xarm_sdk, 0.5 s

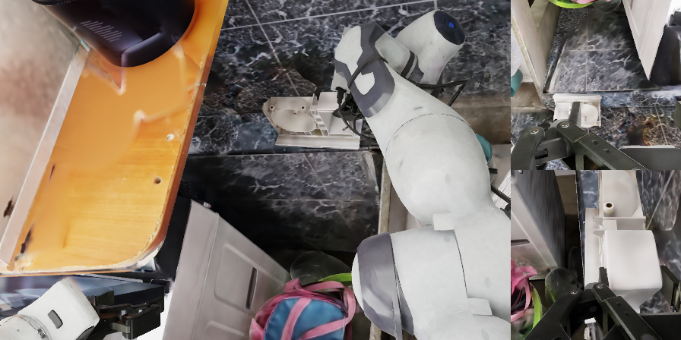R 759 82 303, 6 71 -71, 100 -7 1, 52. L 241 274 589, 46 1 -89, 1 100 2, 88. Camera 165 -197 1218, 39 41 -83, 17 -91 -37
right.set_servo_cartesian([759.4, 82.1, 303.3, 179.3, -45.1, 86.3])
right.set_gripper_position(495)
left.set_servo_cartesian([240.8, 273.6, 589.3, 179.0, 27.3, 179.1])
left.set_gripper_position(844)

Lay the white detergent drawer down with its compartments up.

right.set_servo_cartesian([748.6, 76.8, 339.2, 181.2, -45.3, 83.4])
right.set_gripper_position(106)
left.set_gripper_position(850)
